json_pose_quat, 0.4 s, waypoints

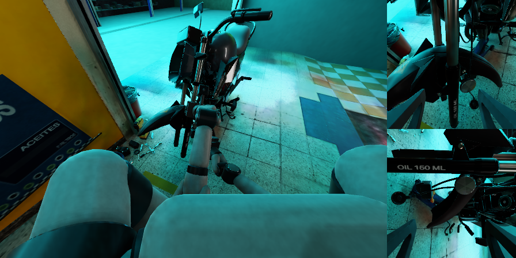R 509 2 580, 87 37 -33, 42 -18 89, 78. L 588 50 756, 86 12 -49, 0 -97 -24, 61. Base. Camera 67 62 1160, 69 0 -73, 0 -100 0
{"right": {"position": [0.509, 0.002, 0.580], "rotation": [0.234, 0.556, 0.597, 0.529], "gripper": 0.078}, "left": {"position": [0.588, 0.050, 0.756], "rotation": [0.103, -0.862, 0.058, -0.493], "gripper": 0.061}, "base": [0.000, 0.000, 0.000]}

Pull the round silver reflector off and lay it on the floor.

{"left": {"rotation": [0.103, -0.862, 0.058, -0.492], "gripper": 0.062}, "base": [0.017, -0.009, 0.017]}
